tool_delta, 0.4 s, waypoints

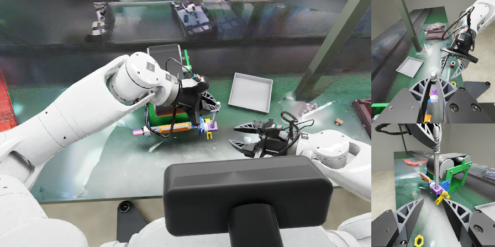R 157 702 360, -82 40 41, 45 0 90, 43. L 82 600 401, 74 65 16, 14 9 -99, 16. Camera 872, 0 87 50, 100 0 0

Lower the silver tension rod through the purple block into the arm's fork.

R500500500500500500501 L473500523500500500484
